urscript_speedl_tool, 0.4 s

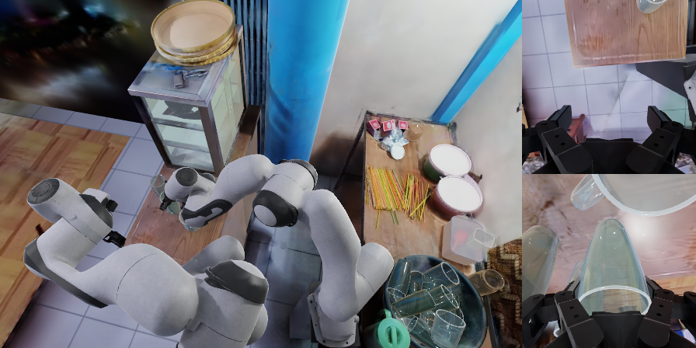R -396 1097 578, -46 87 20, -41 0 -91, 61. L -477 872 313, -2 100 2, 95 2 -30, 85. Camera 1207, 0 84 54, 100 0 0

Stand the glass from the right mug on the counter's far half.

speedl(in_tool([0.011, -0.001, 0.017, 0.00, 0.00, 0.00]), a=5) # right
rq_move(191) # right
speedl(in_tool([0.000, 0.000, 0.000, 0.00, 0.00, 0.00]), a=5) # left
rq_move(0) # left
